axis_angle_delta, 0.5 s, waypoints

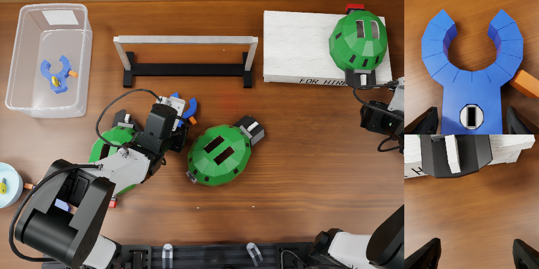R 341 -408 103, 59 -3 -81, -20 -97 -11, 59. L 343 101 20, 60 -21 -77, -32 -95 1, 56. Camera 30 32 894, 31 -1 -95, -2 -100 0

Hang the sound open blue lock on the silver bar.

right position: 0.6 3.2 1.7; rotation: -0.41 0.89 0.19 0.8; gripper: 5.9
left position: 0.0 0.0 -0.2; rotation: 0.34 0.94 -0.09 0.7; gripper: 0.0
